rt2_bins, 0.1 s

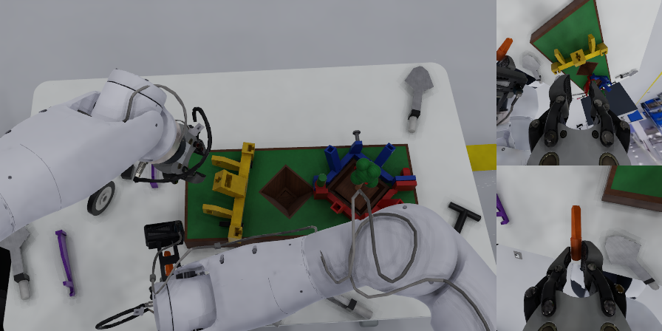R 309 204 75, 31 23 -92, 15 -97 -19, 16. L 485 139 236, 14 -28 -95, 86 -44 26, 30. Camera 139 72 1019, 39 -2 -92, -6 -100 0

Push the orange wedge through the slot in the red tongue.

0 133 116 136 124 119 138 255 128 128 128 128 128 128 184
